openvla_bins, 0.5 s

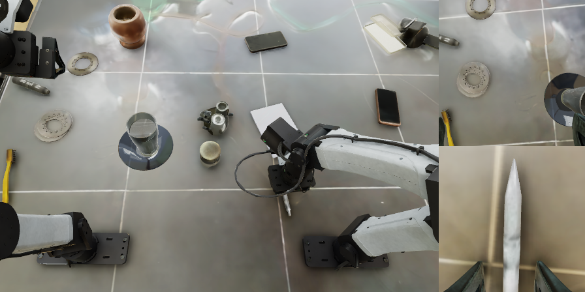R 170 111 746, -4 47 88, 99 -12 11, 39. L -346 -150 518, -4 -4 100, 100 5 5, 98. Camera 720, 4 -46 -89

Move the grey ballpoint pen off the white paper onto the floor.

128 128 128 128 128 128 104 128 128 128 128 128 128 255
